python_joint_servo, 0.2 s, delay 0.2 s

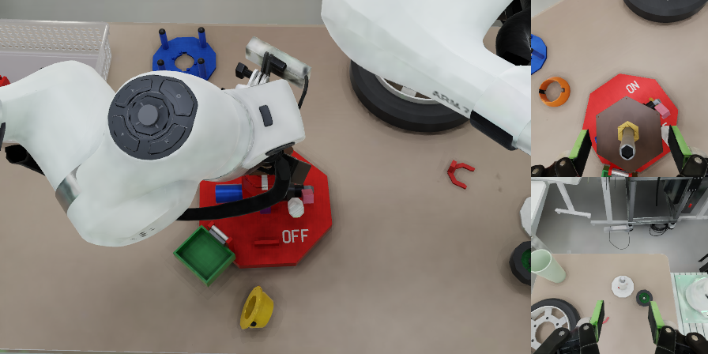R joints 23 -12 16 -102 -32 64 123, 373 -291 403, -2 -70 -71, -100 2 0, 51. L joints -23 -14 -23 -142 11 157 -26, 394 9 166, 43 -23 -87, -47 -88 1, 82. Camera -13 -8 861, 47 2 -88, 2 -100 -1
right.servo_j([0.403, -0.212, 0.274, -1.775, -0.567, 1.118, 2.153])
right.gripper.move(0.051)
left.servo_j([-0.401, -0.238, -0.404, -2.476, 0.190, 2.736, -0.460])
left.gripper.move(0.082)

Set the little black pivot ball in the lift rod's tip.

left.servo_j([-0.456, -0.355, -0.355, -2.512, 0.106, 2.653, -0.385])
left.gripper.move(0.043)
